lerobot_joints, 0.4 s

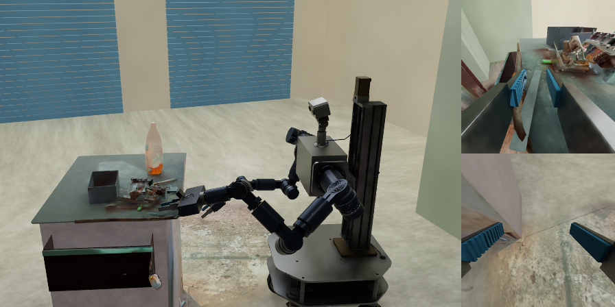R joints 112 -91 74 77 -10 -52 -157, 640 -417 -450, 75 0 -66, -4 -100 -4, 92. L joints -146 -62 118 -90 -30 57 -18, 807 456 35, 94 -20 -28, -21 -98 0, 27. Torso joints 227. Base. Camera 673 2028 820, -8 -94 -34, -100 8 0
{"right_j1.pos": 111.6, "right_j2.pos": -90.6, "right_j3.pos": 74.3, "right_j4.pos": 77.3, "right_j5.pos": -9.9, "right_j6.pos": -51.9, "right_j7.pos": -156.6, "right_grip.pos": 99, "left_j1.pos": -146.1, "left_j2.pos": -61.6, "left_j3.pos": 117.7, "left_j4.pos": -90.1, "left_j5.pos": -29.6, "left_j6.pos": 56.7, "left_j7.pos": -18.3, "left_grip.pos": 29, "t1.pos": 227.0, "forward.pos": 0.0, "left.pos": 0.0, "turn_left.pos": 0.0}

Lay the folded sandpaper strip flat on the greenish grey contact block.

{"right_j1.pos": 111.6, "right_j2.pos": -90.6, "right_j3.pos": 74.3, "right_j4.pos": 77.3, "right_j5.pos": -9.9, "right_j6.pos": -51.9, "right_j7.pos": -156.6, "right_grip.pos": 99, "left_j1.pos": -145.5, "left_j2.pos": -61.6, "left_j3.pos": 116.8, "left_j4.pos": -89.0, "left_j5.pos": -31.3, "left_j6.pos": 55.3, "left_j7.pos": -15.9, "left_grip.pos": 29, "t1.pos": 227.0, "forward.pos": 0.0, "left.pos": 0.0, "turn_left.pos": 0.0}
